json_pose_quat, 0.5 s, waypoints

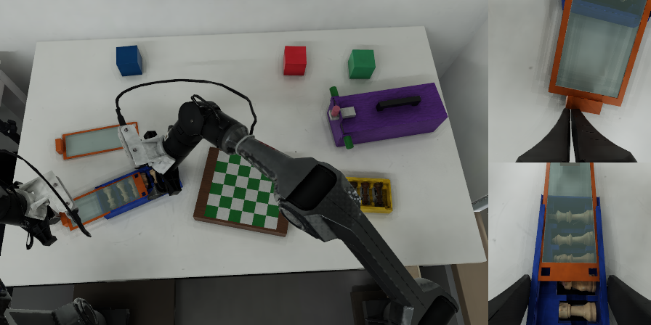R 291 199 32, -24 59 -77, 92 39 1, 69. L 217 389 29, 10 -14 -98, -82 -57 -1, 0. Camera 0 -1 853, 37 -1 -93, -3 -100 0
{"right": {"position": [0.291, 0.199, 0.032], "rotation": [0.282, -0.518, -0.784, -0.193], "gripper": 0.069}, "left": {"position": [0.217, 0.389, 0.029], "rotation": [0.037, 0.883, -0.461, 0.079], "gripper": 0.000}}

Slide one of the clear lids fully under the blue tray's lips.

{"right": {"position": [0.290, 0.201, 0.031], "rotation": [0.281, -0.516, -0.785, -0.194], "gripper": 0.028}, "left": {"position": [0.235, 0.341, 0.028], "rotation": [0.034, 0.890, -0.447, 0.083]}}
